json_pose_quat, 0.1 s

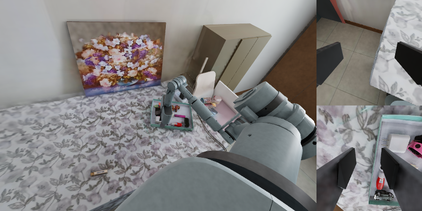R 383 -549 89, -1 0 -100, 72 -69 0, 41. L 526 399 109, 69 0 -73, 0 -100 0, 88. Base. Head -48 52. Camera 106 -43 862, 37 -56 -74, -72 -67 15
{"right": {"position": [0.383, -0.549, 0.089], "rotation": [0.001, -0.920, -0.391, 0.003], "gripper": 0.041}, "left": {"position": [0.526, 0.399, 0.109], "rotation": [0.002, -0.929, 0.002, -0.369], "gripper": 0.088}, "base": [0.000, 0.000, 0.000], "head": [-0.837, 0.906]}

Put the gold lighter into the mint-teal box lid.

{"right": {"position": [0.388, -0.494, 0.088], "rotation": [0.002, -0.914, -0.406, 0.001], "gripper": 0.042}, "left": {"gripper": 0.087}, "head": [-0.836, 0.906]}
